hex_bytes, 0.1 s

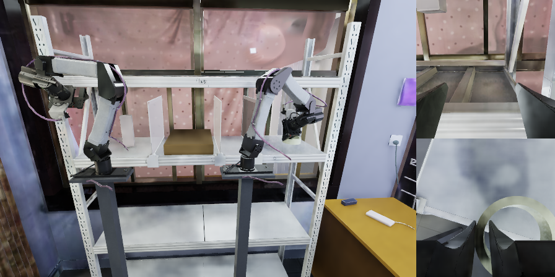R 428 310 1036, -29 59 75, 94 1 35, 16. L -619 81 933, -6 55 83, -100 -1 -7, 87. Camera 405, 0 29 96, 100 0 0

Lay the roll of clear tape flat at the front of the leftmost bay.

8096E17467E07D77E0FFF800800800800800800000
